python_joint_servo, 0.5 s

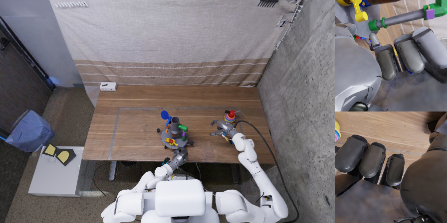R joints -77 -56 19 -130 -10 -20 37, 491 -256 210, 8 45 -89, -96 28 6, 60, tips -56 -130 234, -56 -199 235, -22 -142 136, 2 -144 130, 17 -149 127. L joints 69 35 36 -144 143 -35 -14, 391 -23 126, 88 26 -40, 37 -90 24, 25, tips -72 152 214, -69 184 215, -40 150 120, -16 154 117, 1 158 112. Camera -108 40 1402, 54 1 -84, -1 -100 -2
right.servo_j([-1.339, -0.975, 0.326, -2.267, -0.176, -0.353, 0.647])
right.gripper.move(0.060)
right.move_thumb(-0.056, -0.130, 0.234)
right.move_index(-0.056, -0.199, 0.235)
right.move_middle(-0.022, -0.142, 0.136)
right.move_ring(0.002, -0.144, 0.130)
right.move_little(0.017, -0.149, 0.127)
left.servo_j([1.212, 0.610, 0.627, -2.520, 2.492, -0.608, -0.250])
left.gripper.move(0.025)
left.move_thumb(-0.072, 0.152, 0.214)
left.move_index(-0.069, 0.184, 0.215)
left.move_middle(-0.040, 0.150, 0.120)
left.move_ring(-0.016, 0.154, 0.117)
left.move_little(0.001, 0.158, 0.112)

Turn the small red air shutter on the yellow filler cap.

right.gripper.move(0.062)
left.servo_j([1.017, 0.796, 0.362, -2.514, 2.138, -0.871, 0.082])
left.gripper.move(0.028)
left.move_index(-0.069, 0.183, 0.215)
